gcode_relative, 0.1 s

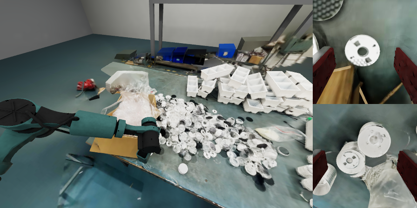R 488 -705 138, 0 0 -100, 36 -93 0, 56. L 586 34 28, 1 3 -100, -91 42 0, 45. Base. Camera 389 -1 601, 70 0 -72, 0 -100 0

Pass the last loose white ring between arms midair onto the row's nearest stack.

T1 G91 G1 X0.0 Y0.0 Z0.0 A0.0 B0.0 C0.0 S55.5
T2 G91 G1 X-0.4 Y0.0 Z-1.6 A0.0 B0.0 C0.0 S43.6
